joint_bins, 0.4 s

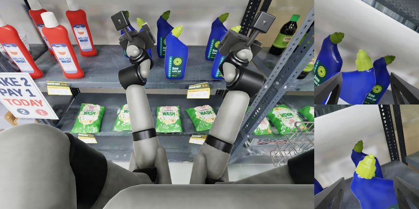R joints 13 -28 -7 -142 -19 41 -1, 602 -216 203, 97 -24 7, -21 -93 -29, 65. L joints 7 -25 -6 -126 1 29 -2, 663 124 204, 98 -3 18, -11 -90 43, 65. Torso joints 560. Base. Camera 66 60 419, 70 0 -71, 0 -100 0

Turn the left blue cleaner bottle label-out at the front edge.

128 128 129 128 128 128 128 186 113 124 139 153 128 117 127 188 128 128 128 128
